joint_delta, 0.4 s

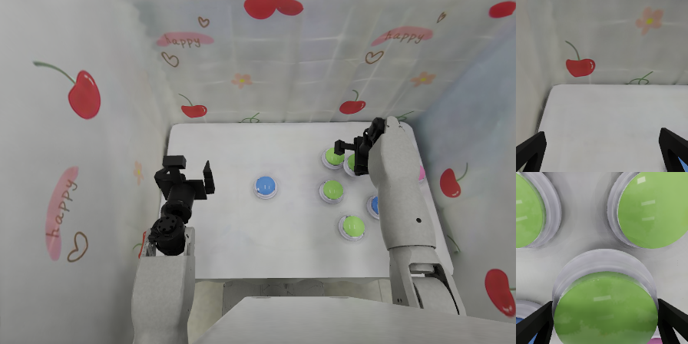R joints -9 -6 -1 77 83 -7 86, 543 -281 90, 0 1 -100, 99 -16 0, 80. L joints -31 3 3 -125 4 27 0, 441 244 295, 92 0 -39, 1 -100 1, 89. Torso joints -130. Base. Head 0 66. Camera 160 59 901, 40 1 -92, 0 -100 -1

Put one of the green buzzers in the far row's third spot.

R483502564478502572499479 L500500500500500500500499 B500500500
